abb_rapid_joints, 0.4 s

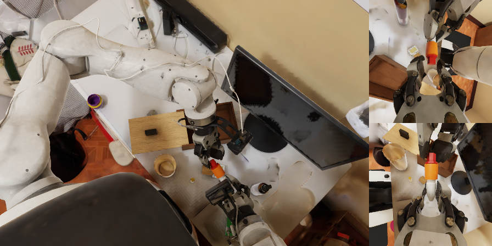R joints -2 -33 -25 -119 -43 -6 9, 337 -21 172, 23 80 -56, 96 -10 25, 24. L joints 16 -44 -8 -100 -6 -26 -58, 337 50 198, -22 -63 -75, -89 -19 42, 29. Camera 200 -2 1041, 17 22 -96, 79 -61 0
T_ROB_R: MoveAbsJ [-1.8,-33.4,-25.5,-118.9,-42.9,-6.4,8.5], vmax, fine, tool0;
T_ROB_R: g_MoveTo 24.1;
T_ROB_L: MoveAbsJ [15.9,-44.2,-8.3,-99.7,-5.6,-26.4,-58.4], vmax, fine, tool0;
T_ROB_L: g_MoveTo 29.1;

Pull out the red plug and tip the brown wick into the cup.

T_ROB_R: MoveAbsJ [-1.8,-33.4,-25.5,-119.0,-42.9,-6.4,8.6], vmax, fine, tool0;
T_ROB_R: g_MoveTo 0.0;
T_ROB_L: MoveAbsJ [16.1,-44.0,-8.4,-99.9,-5.3,-26.6,-58.4], vmax, fine, tool0;
T_ROB_L: g_MoveTo 0.0;
